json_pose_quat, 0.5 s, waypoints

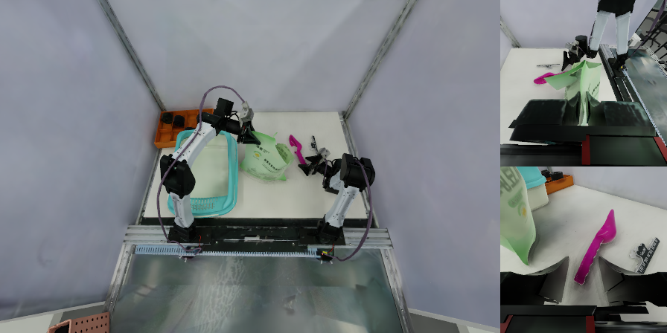R 387 -267 40, 68 73 -9, 73 -68 -4, 63. L 351 -16 281, -20 -95 -22, -98 18 12, 11. Camera -162 -7 970, 49 3 -87, 2 -100 -3
{"right": {"position": [0.387, -0.267, 0.040], "rotation": [0.283, -0.682, -0.280, -0.613], "gripper": 0.063}, "left": {"position": [0.351, -0.016, 0.281], "rotation": [0.509, 0.530, -0.574, 0.362], "gripper": 0.011}}

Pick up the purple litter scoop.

{"right": {"position": [0.388, -0.264, 0.015], "rotation": [0.269, -0.682, -0.282, -0.619]}, "left": {"position": [0.331, -0.052, 0.323], "rotation": [0.483, 0.532, -0.602, 0.348], "gripper": 0.000}}
